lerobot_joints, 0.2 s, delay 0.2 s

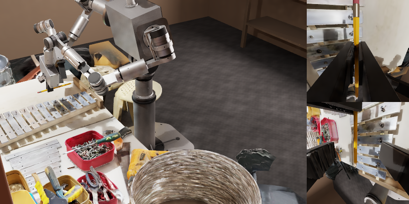R joints 151 -92 -83 -98 43 111 50, 351 -36 173, 11 64 -76, 0 -77 -64, 72. L joints 1 91 -46 -66 -63 92 -76, 428 -6 153, 0 -35 -94, 1 -94 35, 6. Camera 860 1678 1080, -45 -73 -52, -85 53 0
{"right_j1.pos": 150.5, "right_j2.pos": -91.5, "right_j3.pos": -83.3, "right_j4.pos": -97.7, "right_j5.pos": 42.8, "right_j6.pos": 111.2, "right_j7.pos": 50.0, "right_grip.pos": 100, "left_j1.pos": 1.0, "left_j2.pos": 90.8, "left_j3.pos": -46.0, "left_j4.pos": -66.1, "left_j5.pos": -63.3, "left_j6.pos": 92.0, "left_j7.pos": -75.7, "left_grip.pos": 8}

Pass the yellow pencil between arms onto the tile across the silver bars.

{"right_j1.pos": 150.9, "right_j2.pos": -91.7, "right_j3.pos": -83.4, "right_j4.pos": -96.2, "right_j5.pos": 43.2, "right_j6.pos": 111.1, "right_j7.pos": 49.8, "right_grip.pos": 80, "left_j1.pos": 1.0, "left_j2.pos": 90.8, "left_j3.pos": -46.0, "left_j4.pos": -66.1, "left_j5.pos": -63.3, "left_j6.pos": 92.0, "left_j7.pos": -75.7, "left_grip.pos": 4}
